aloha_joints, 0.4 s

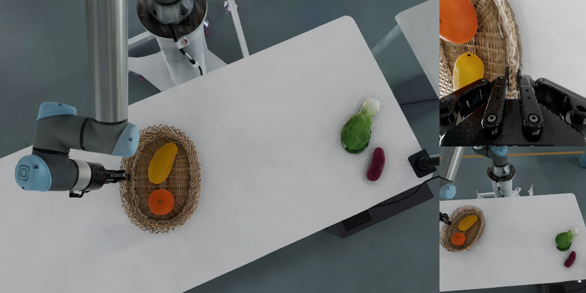R joints 86 -117 -97 -60 113 -12, 596 -77 80, -4 39 -92, 11 -92 -39, 13. Camera 633 205 1073, -15 -1 -99, -6 100 0
[1.494, -2.051, -1.691, -1.048, 1.972, -0.205, 0.15]

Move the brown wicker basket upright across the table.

[1.681, -1.953, -1.858, -0.900, 1.980, -0.002, 0.00]
